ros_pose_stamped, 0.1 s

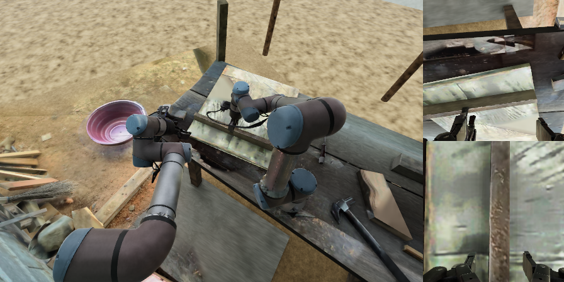R 463 -493 76, 2 1 -100, 28 -96 -1, 63. L 561 -210 245, 1 -67 -74, 100 2 0, 87. Camera 15 168 1102, 38 -41 -83, -73 -69 0
right_pose: {position: {x: 0.4627, y: -0.4931, z: 0.0765}, orientation: {x: -0.990, y: -0.144, z: -0.012, w: 0.004}}
right_gripper: {position: 0.0626}
left_pose: {position: {x: 0.5610, y: -0.2100, z: 0.2448}, orientation: {x: 0.651, y: 0.667, z: -0.253, w: 0.258}}
left_gripper: {position: 0.0867}

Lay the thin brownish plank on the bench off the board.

right_pose: {position: {x: 0.4620, y: -0.4927, z: 0.0467}, orientation: {x: -0.990, y: -0.144, z: 0.002, w: 0.001}}
right_gripper: {position: 0.0631}
left_pose: {position: {x: 0.5610, y: -0.2099, z: 0.2446}, orientation: {x: 0.651, y: 0.667, z: -0.253, w: 0.258}}
left_gripper: {position: 0.0872}
